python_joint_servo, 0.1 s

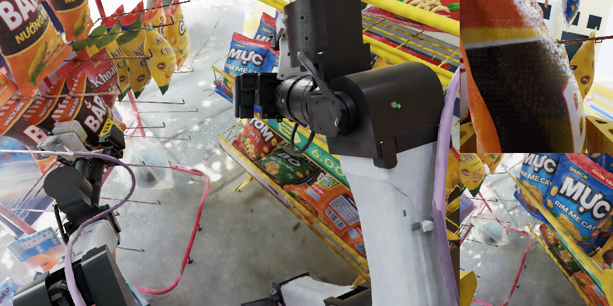R joints 8 70 115 -81 8 11, 253 -141 989, 81 -4 -58, -9 -99 -7, 94. L joints 19 78 32 61 25 -18, 397 210 849, 96 -12 24, -17 -97 18, 65. Camera -81 12 1272, 62 -14 -77, -21 -98 1
right.servo_j([0.137, 1.219, 1.998, -1.409, 0.143, 0.188])
right.gripper.move(0.094)
left.servo_j([0.332, 1.364, 0.563, 1.068, 0.444, -0.308])
left.gripper.move(0.065)

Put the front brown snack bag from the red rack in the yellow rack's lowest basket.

left.servo_j([0.323, 1.327, 0.559, 1.034, 0.436, -0.305])
left.gripper.move(0.062)
